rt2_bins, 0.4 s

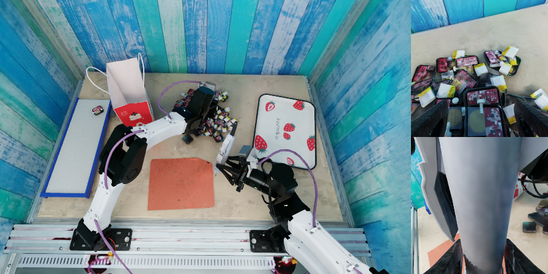R 212 -98 195, 47 88 -9, 85 -48 -23, 32. L 534 -52 91, 80 -23 -55, -29 -96 -2, 58. Camera -45 -38 839, 47 -1 -88, 1 -100 2

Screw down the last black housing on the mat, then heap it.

0 128 128 128 129 128 128 255 91 136 163 132 139 111 91
